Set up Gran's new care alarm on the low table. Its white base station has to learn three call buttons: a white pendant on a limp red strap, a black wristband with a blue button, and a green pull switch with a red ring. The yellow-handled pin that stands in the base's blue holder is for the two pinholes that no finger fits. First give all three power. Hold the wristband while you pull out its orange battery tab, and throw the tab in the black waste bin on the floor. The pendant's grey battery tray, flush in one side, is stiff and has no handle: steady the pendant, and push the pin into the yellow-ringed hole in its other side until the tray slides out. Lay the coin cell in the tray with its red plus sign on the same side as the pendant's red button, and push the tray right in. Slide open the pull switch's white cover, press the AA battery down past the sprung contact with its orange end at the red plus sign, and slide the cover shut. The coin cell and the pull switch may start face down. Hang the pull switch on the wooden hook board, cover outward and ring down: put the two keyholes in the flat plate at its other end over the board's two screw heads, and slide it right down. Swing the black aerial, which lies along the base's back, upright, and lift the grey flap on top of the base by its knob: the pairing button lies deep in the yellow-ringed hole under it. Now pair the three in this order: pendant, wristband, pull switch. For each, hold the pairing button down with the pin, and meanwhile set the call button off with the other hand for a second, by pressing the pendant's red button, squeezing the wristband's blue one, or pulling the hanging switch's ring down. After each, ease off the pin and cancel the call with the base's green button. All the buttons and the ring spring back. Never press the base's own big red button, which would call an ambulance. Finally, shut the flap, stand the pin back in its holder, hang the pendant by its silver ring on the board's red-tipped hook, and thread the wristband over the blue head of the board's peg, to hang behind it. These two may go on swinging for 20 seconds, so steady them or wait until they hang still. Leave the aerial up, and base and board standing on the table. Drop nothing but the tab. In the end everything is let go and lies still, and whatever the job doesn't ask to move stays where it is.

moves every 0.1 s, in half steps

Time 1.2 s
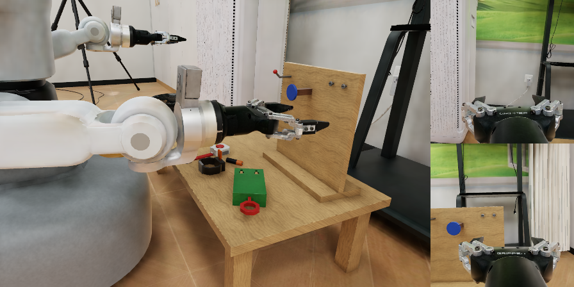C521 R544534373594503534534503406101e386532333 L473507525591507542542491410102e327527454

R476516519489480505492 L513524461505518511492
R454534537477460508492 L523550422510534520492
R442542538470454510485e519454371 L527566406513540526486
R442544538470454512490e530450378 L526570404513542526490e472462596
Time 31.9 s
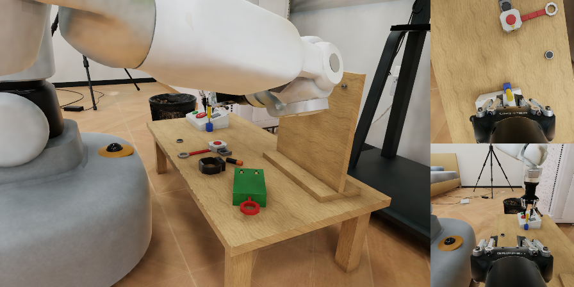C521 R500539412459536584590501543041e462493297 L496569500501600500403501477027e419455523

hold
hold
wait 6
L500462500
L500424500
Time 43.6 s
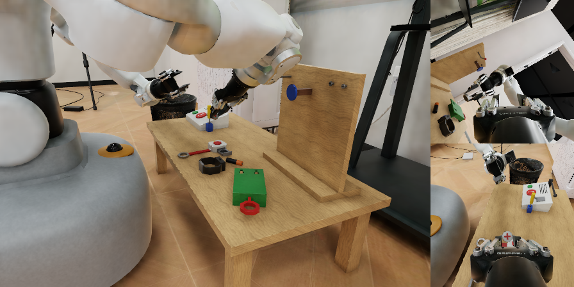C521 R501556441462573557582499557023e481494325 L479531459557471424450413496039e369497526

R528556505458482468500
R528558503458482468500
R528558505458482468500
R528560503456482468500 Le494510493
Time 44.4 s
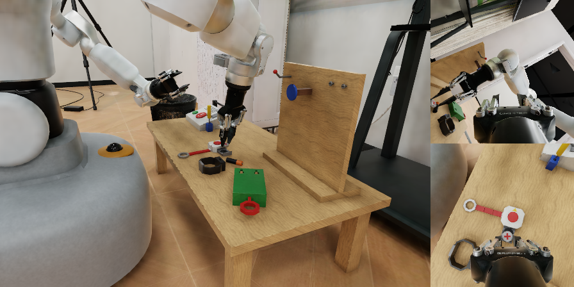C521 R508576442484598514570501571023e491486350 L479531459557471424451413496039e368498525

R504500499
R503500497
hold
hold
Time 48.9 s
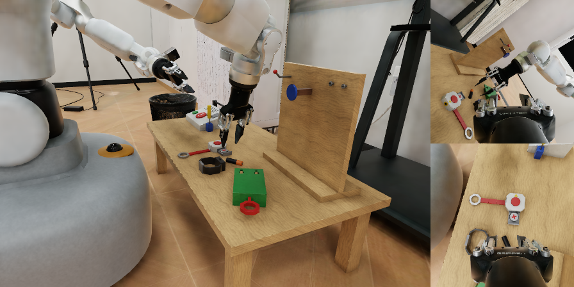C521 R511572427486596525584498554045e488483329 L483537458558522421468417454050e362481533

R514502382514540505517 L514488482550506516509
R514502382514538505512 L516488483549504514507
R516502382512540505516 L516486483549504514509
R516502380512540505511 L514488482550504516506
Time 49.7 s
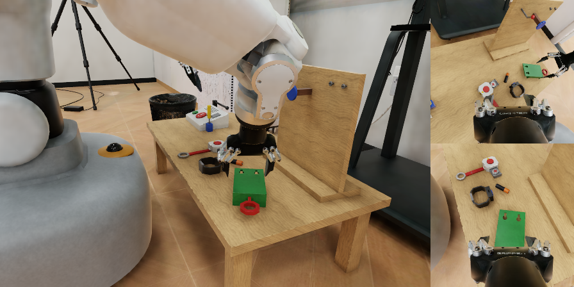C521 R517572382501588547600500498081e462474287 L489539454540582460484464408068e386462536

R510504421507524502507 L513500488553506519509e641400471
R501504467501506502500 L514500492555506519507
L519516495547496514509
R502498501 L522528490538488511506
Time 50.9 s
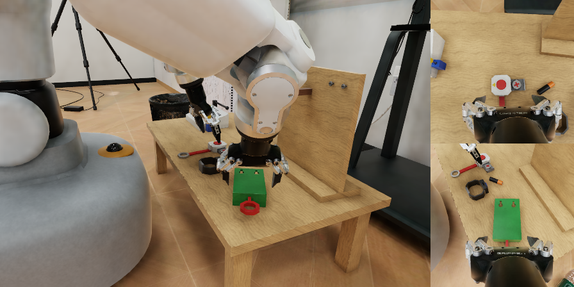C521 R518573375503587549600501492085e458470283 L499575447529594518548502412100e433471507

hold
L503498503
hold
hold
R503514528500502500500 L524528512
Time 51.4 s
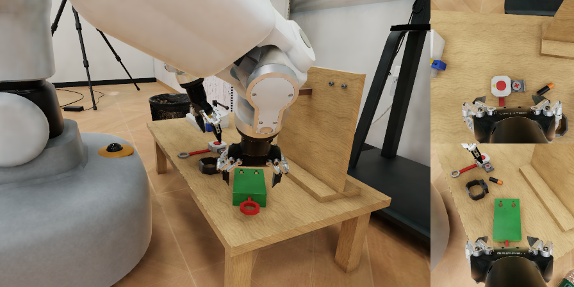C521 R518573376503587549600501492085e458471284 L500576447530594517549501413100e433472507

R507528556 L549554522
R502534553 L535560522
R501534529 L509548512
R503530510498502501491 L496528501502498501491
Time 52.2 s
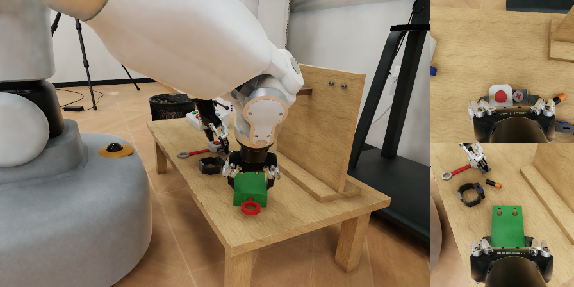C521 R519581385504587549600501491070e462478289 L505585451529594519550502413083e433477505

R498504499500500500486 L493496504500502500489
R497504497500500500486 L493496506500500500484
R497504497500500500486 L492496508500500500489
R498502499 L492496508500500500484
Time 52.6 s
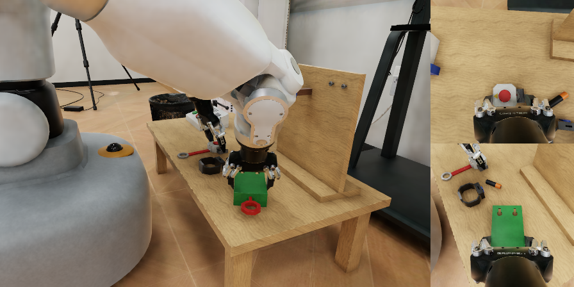C521 R519581385504587549600501491070e462478289 L504585452529594518550502413066e431477506

L494496508500502500489
L496496507500502500485
L496496507500500500489
L497498505500500500483
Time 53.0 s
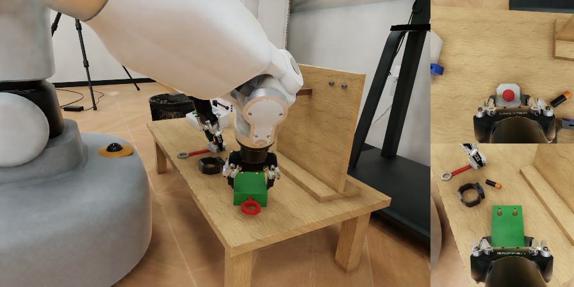C521 R519581385504587549600501491070e462478289 L503584454529594518550502413051e430476508

L498498501500500500487
L499498498500500500489
L500498500500500500489
L500498500500500500490
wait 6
R498462499 L500500500500500500514
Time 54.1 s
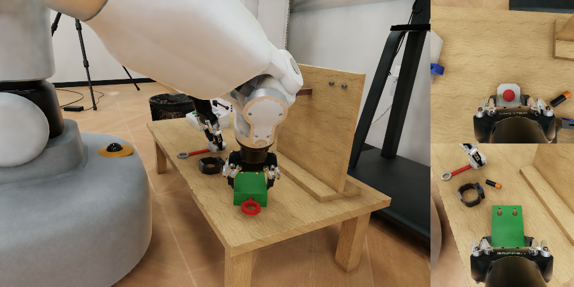C521 R518580385504587549600501491070e462478289 L503584453529594518550502413051e430476508

R498422501 L500500500500500500513
R500402516509504510490 L500466500500502500512
R500404533519508518490 L500432500499502498505
R492426539529514532490 L503420497496510486500
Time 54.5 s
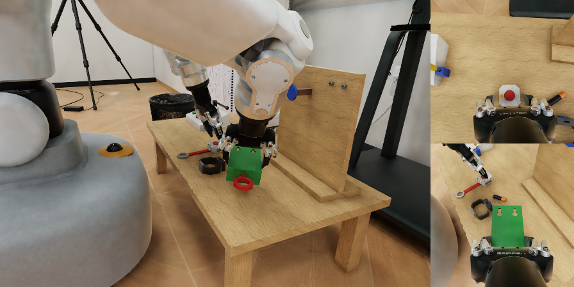C521 R515565388495583556598514488070e461474286 L503576454531594518548501412063e428472511

R488438542534518543490 L497430495492518479500
R491446544537520546490 L482450496490528470507
R488450547538520548490 L481458497488534462507
R485452545538518548490 L466468497486536462508e385500574
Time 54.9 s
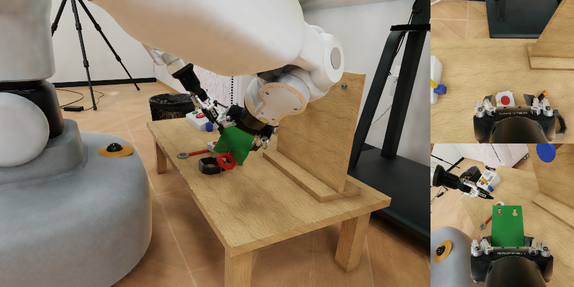C521 R510555397478561576585551484070e462478288 L503564454555583503528484405069e414467524

R483452546538518548490 L468468496486536462505e379504565
R481452546538520550490 L465474495484536465507
R481452546538520550490 L466476497486536464505
R479452547538518550490 L469474502486534464507
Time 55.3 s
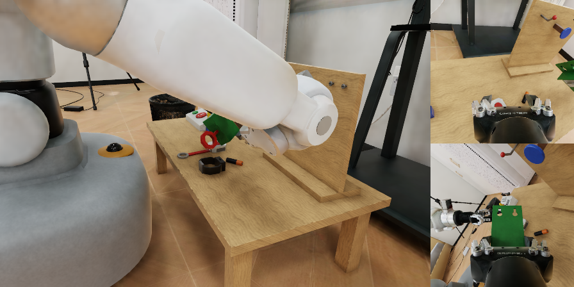C521 R506545406474529592558581492070e461485291 L499556453574563477495471404076e392466534

R479450547538518550490 L468476502486534464505
R477452545538518550490e490530511 L473476507486534462507
R475452546538518550490e488530509 L474480513488534462505
R473454546538518548490 L477480514488532464507
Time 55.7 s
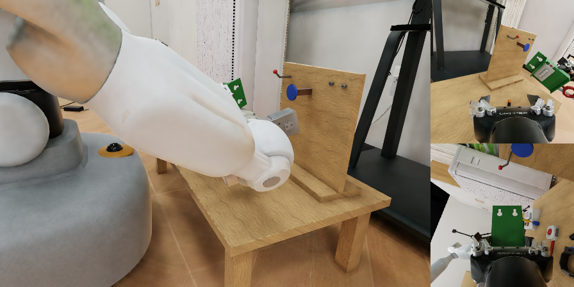C521 R502537415483495598525596509070e458492293 L494548452579535451461468414083e378466537

R470450549540518549490 L479480514488532464505e474524496
R469448547540518549490 L478480512488534462507e488534493
R471446547540516549490 L482480517488532462505
R471446547540516549490e476544519 L485480514490532461513
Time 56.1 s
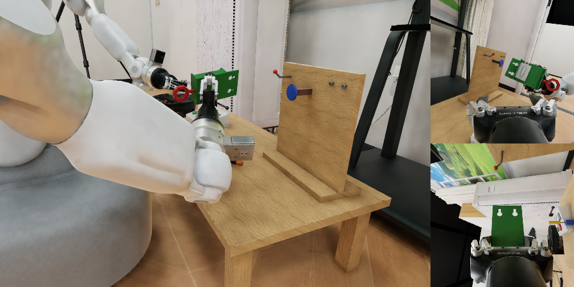C521 R497528423504466594493594534070e452501296 L489540452570507429432475431091e377473536

R474446548540518549490e473546524 L486478510489534459511
R477464531524510527490 L486478510490532461508e526570472
R487480514510502508490 L489480511490532463500e522582465
R508488498 L498478501489524468500
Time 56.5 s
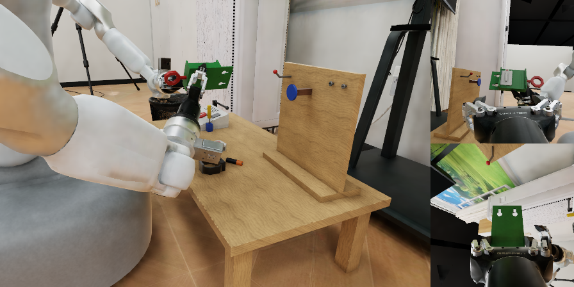C521 R493524429516456588479586547070e449506298 L485533452549483414413492452100e383484531

R510488497 L509482487491518473500
R508488500e515490502 L515488463494512485500
R508488500e517490502 L524494450498504494500e509546473
R504492501 L525494438e497546474
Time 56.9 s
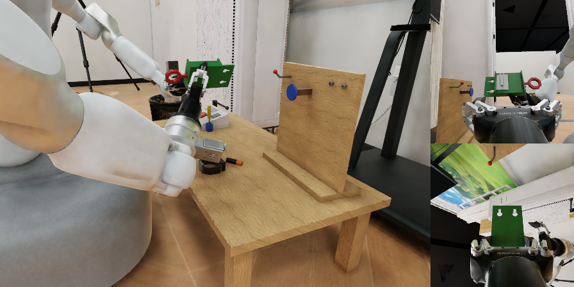C521 R494523429516455588480585548070e451505298 L489531445540477411409500459100e389492526

R504496499 L528486435
L515490457
L501496481e500512492
L498504499e495510495
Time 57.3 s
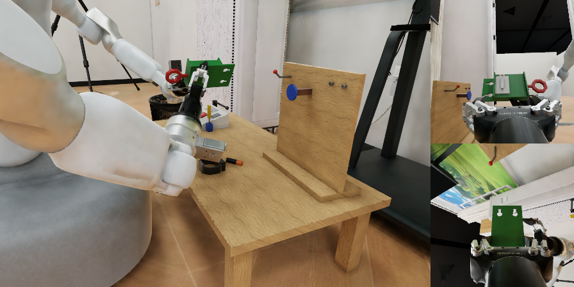C521 R494523429517454587480585548070e451505299 L492529438540476412409500458100e389496523

hold
L498504499
L498504499
L498504499
L498504499
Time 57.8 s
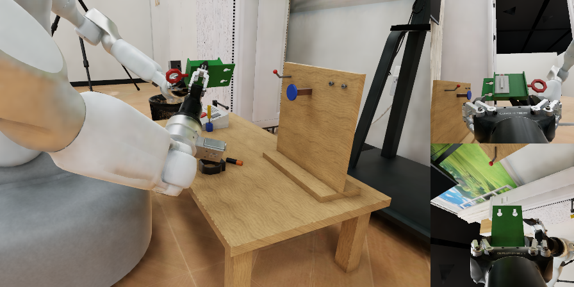C521 R494523429517454587480585548070e451505299 L491529438540476412409500458100e389496523

hold
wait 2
L504488482
L507478463
L508476459e495520489
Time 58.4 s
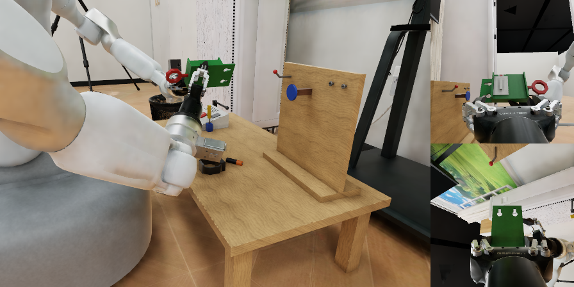C521 R494523429517454587480585548070e451505299 L492528434541477412409499458100e389497523

L509482464e493528483
L511486478498500499490
L507490486498500499490
L504494493500500500474
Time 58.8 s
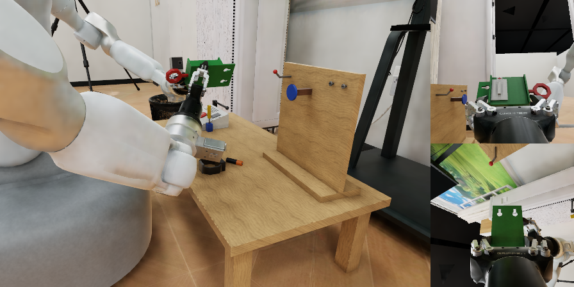C521 R494523429517454587480585548070e451505299 L494526429540476412409499459090e388500521

L501498498500500500479e494512493
L499498498500500500486e494512493
L500496500498500499489
L500496500499500498489
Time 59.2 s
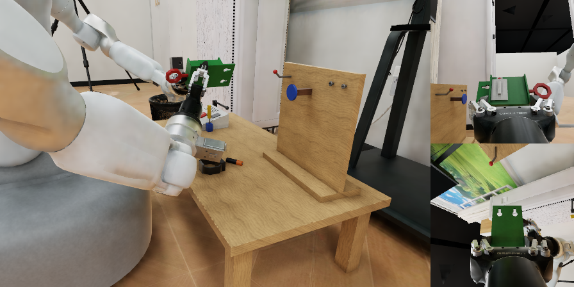C521 R494523428517454587480585548070e451505299 L494526429540476412409499459084e388501520

L500496500500500500489
hold
hold
hold
hold
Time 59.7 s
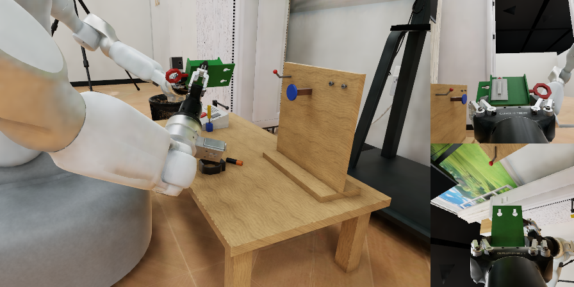C521 R494523429517454587480585548070e451505299 L494526429540476412409499459084e387501520

R502500499500500500514
R502500499500500500511
R500500500500500500509
hold
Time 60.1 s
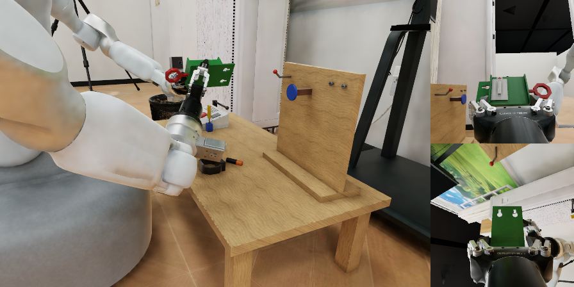C521 R494522428517454587480585549080e451505298 L493526429540476412409499459084e387501520

hold
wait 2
R497510480500500500510
R492520461500500500510
R487538437495498495508 L496506516
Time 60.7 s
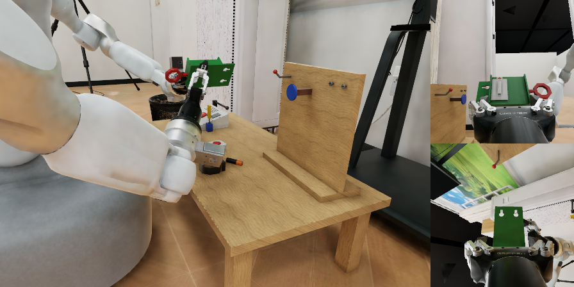C521 R493524423516453587481585549088e450503297 L493526429540476411409499459084e387501520

R485544427494498491500 L490512532502500501490e474514496
R499536434489496474500 L502542522522498511490e475500507
R505528447483494459500 L515566502538496519490
R522514457479494444500 L519564485546498519490
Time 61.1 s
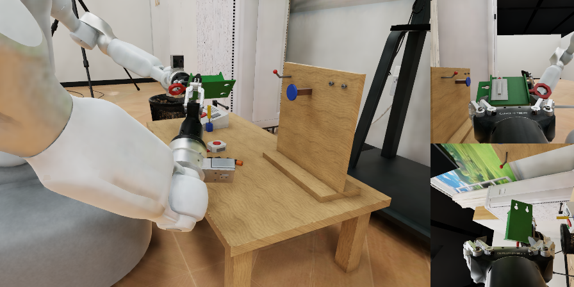C521 R491531411502460591499591540090e451499293 L495537433543498410410499457084e385499522

R525508462477492436500 L519562478548498518490
R530504465478490433500 L521562476546498519490
R530504463478490433500 L519564472545500521490
R530504465478492433500 L525556454542500518490
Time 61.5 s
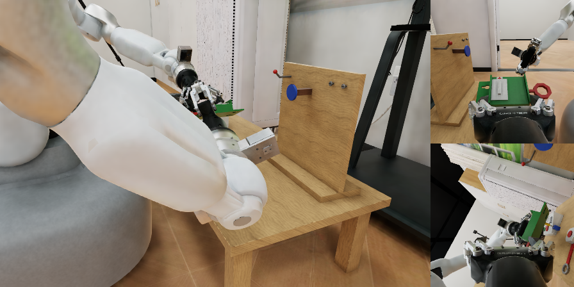C521 R495533404480480596540588527090e456491291 L500551429543535416411500455084e391493524

R528502466478492433500 L531548436537500515490e562508475
R526502466477490436500 L533540413531500515490e574522458
R526500466477490436500e500456477 L541536404526498514490
R524498467478490433500e493456475 L544532399526498512490
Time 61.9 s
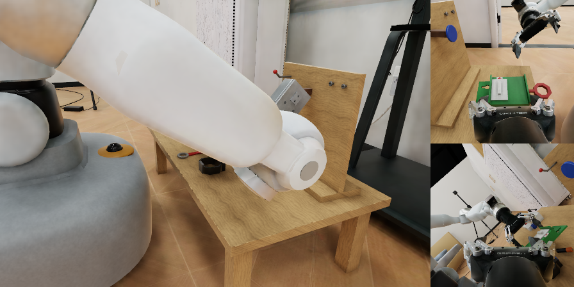C521 R499536397470509595575564518090e458482287 L508560413539557428412500453084e406496516

R523498469480490433500 L545540403528498513490
R521498470479490435500 L535546422523498510490
R519498470479488435500 L529548438519498507490
R518500468479486435500 L516564475512498505490
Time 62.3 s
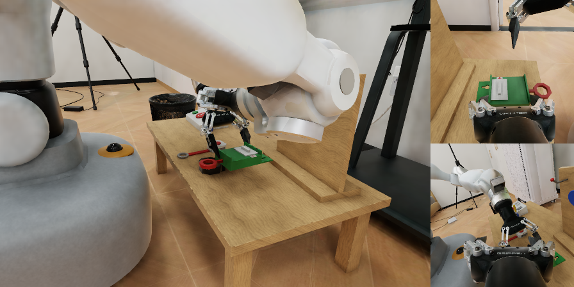C521 R504538390474538589595525517090e456472282 L514569399536570438412502452084e420498504

R520502468477486438500 L506568490
R532518456473482453496 L500570506
R544532447468476467500 L495566503e505508486
R564548437465474478486 L495544497e508502490
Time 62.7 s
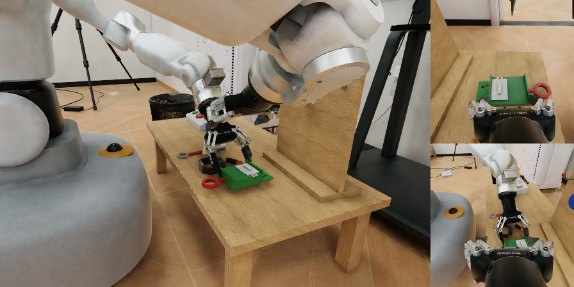C521 R510544379476563574595501530086e457468282 L515581399535570439413502452084e422500500

R574554435464474483488 L496530501
R578556434463476485492 L500512500
R575556432463474485500 L499506498
R548532464479484491500 L497504497501500502516
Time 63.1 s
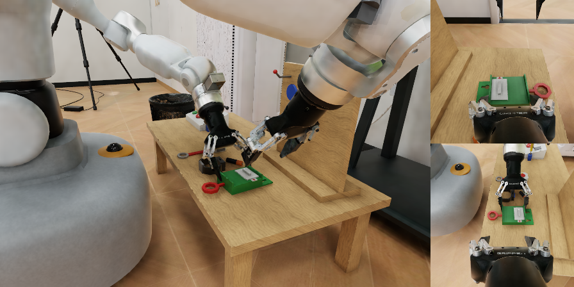C521 R524555365472582550588501547076e466474291 L515583399535571439413502451085e422500499

R519506495495498497500 L497504497501500502516
L498504499500500500514
L498504501500500500505
L498504501
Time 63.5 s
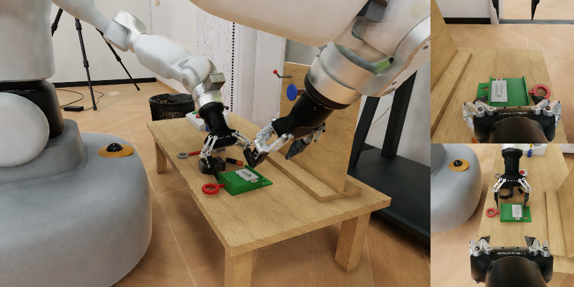C521 R525555365473583549588501547076e468475292 L515582398535571439413502452099e423500499

L499504502
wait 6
L498458507
L497416511
L499406544499500498490
L494426572499502496490
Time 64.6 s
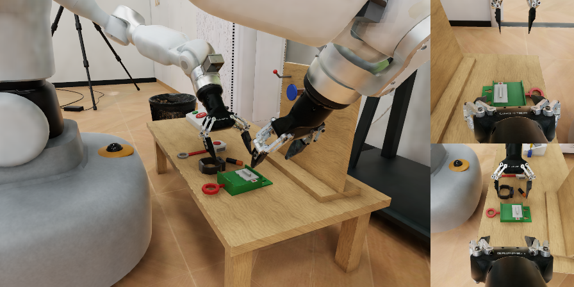C521 R525555365473583549588501547076e468475292 L513571405535571439413501451094e420495506

R492514523488500495500e508482500 L486452603499500498482
R483528544478500487500e511482503 L485454605499500498488
R467534571469494483500 L486452605499500498482
R462538584464494481500 L488452604499500498487
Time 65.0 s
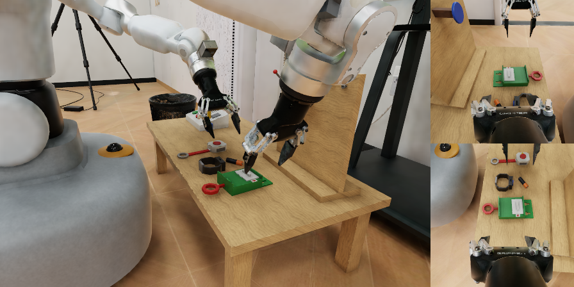C521 R522562373482593532589502545076e470473294 L509564427535571439413501451075e410487519

R458538600464494481500 L488454604499500498481
R456540599464494481500 L486454605499500498487
R471522563480494489500 L489458608502500499482
R483504529497494497500 L494460609506500500488
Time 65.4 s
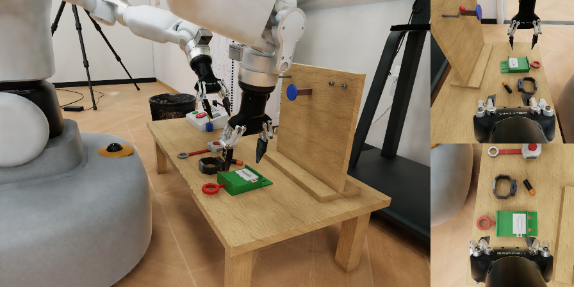C521 R515568388491599514588502548076e477478304 L506557445534572439412501452057e402480527

R503498497 L505472612515500502488
R504498499e506484498 L512482617524502506493
Re508482500 L519488617529504507491
R504498499 L521486619531502506494
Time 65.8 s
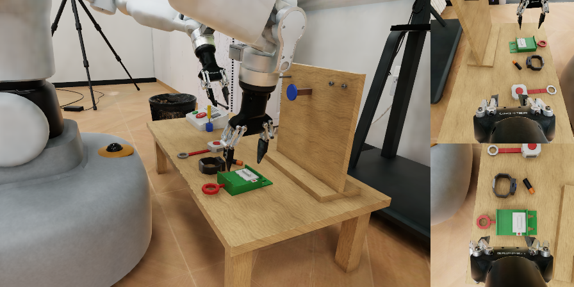C521 R516568388492599513588501548076e478476303 L507554471529583452411505454043e402470530

R502498499 L521488617531502508491
L520488615531504508493
L523488616531504508488
L519490619531502508491
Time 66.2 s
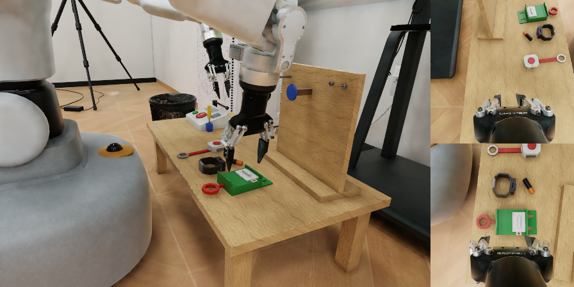C521 R516568387492599513588501548076e478475303 L509553495522593471409508459032e408462529

L516502614529500509494e531480485
Re506484500 L512516608529500509500e531490484
Re506482500 L505540598528498511500
L500558593528494511500
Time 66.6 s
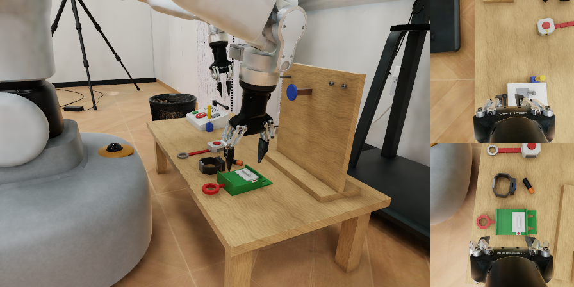C521 R516568387492599513588501548076e478474303 L511558516515598491409511460028e414460526

L498540554516496506500
L498516517505498503500
hold
L503498497
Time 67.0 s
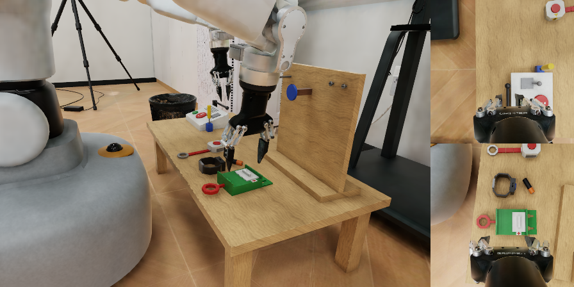C521 R516568387492599513588501548076e478473303 L511562521513599496409511459028e416460524

L501498498
hold
hold
R486522533 L509524487500502500500
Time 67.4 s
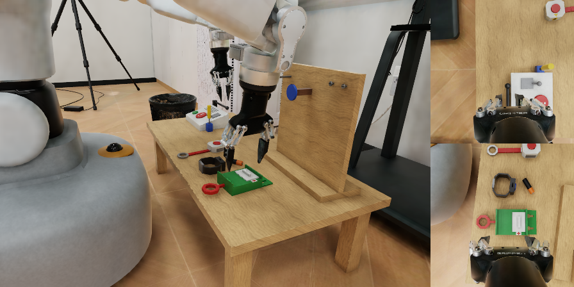C521 R516568388492599514588501547076e479474304 L511562521514599496409511459028e417461524

R473544563 L517552477
R472548549 L510554477
R487538514 L503540487
R503526495 L504518499500500500471
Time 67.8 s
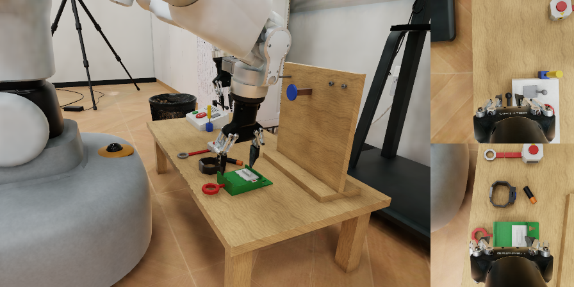C521 R513575395492599514588501548076e481478309 L513570517513599496409511460024e420465521

R500520500 L502506499500502500471
R498510499500500500486 L500502500500500500482
R497504497500500500486 L500502500500500500486
R495500495500500500481 L500500500500500500486
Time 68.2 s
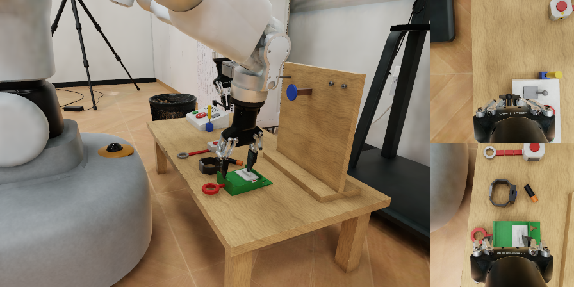C521 R513577395492599514588501547065e480478309 L513571517513599496409510461015e421465521

R491498496500500500489 L500500500500500500486
R488498495500500500485
R490500494500500500490
R488500495498500501485
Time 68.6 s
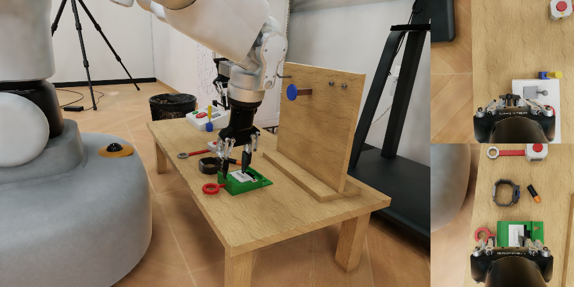C521 R511577394492599514588501548046e480478307 L513571517513599496409510461015e421465521

R488500495498500501489
R488500495500500500480
R490502494500500500485
R493502496500500500490
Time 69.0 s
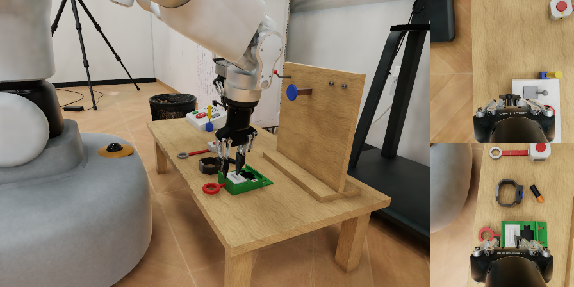C521 R509576393492599514588501548030e479478306 L513571517513599496409510461015e421465521

R498502499500500500495
R498502499500500500495
R498502501500500500495
R498502501500500500505
hold
R498498501500500500514 L500490500
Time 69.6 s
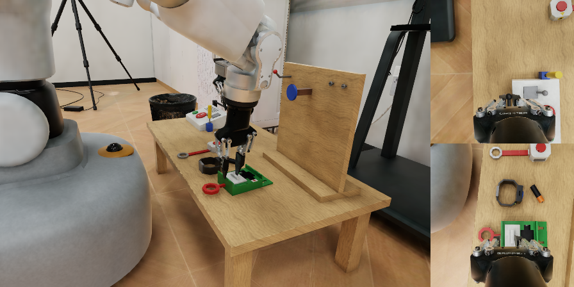C521 R509576393492599514588501548030e479478306 L513571517513599496409510461015e421465521

R498496501500500500508 L501480502498500499490
R501470504498498501505 L499460504
R504442507498496501500 L498446507495500497490
R518454545496478493494 L497436513495500495490
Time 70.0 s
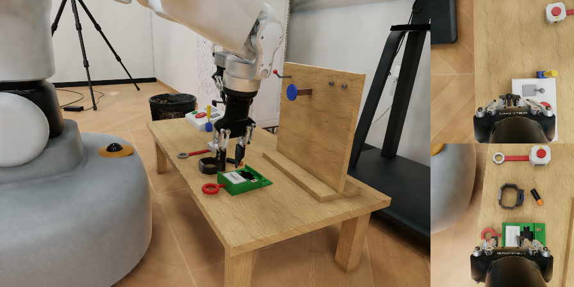C521 R509571394491599512586501551037e481476309 L512564518514599493409510461015e418462523

R529482577493464489494 L495434520493500496490
R525506603491454490500 L491432527493502498490
R533512601489452489500 L488434534495500497490
R533516601487452489500 L487438543495500495490
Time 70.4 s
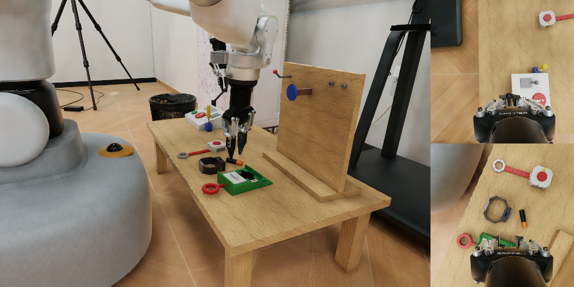C521 R514572413496600503565500576032e490477328 L510552523515598489408510461015e413457527

R533514603486452487500 L484442548493500496490
R522508560492472492500e524476585 L481450555493498496490
R511500518497492497500e514470529 L480456559495498495490
R516498490 L478464566495498497490
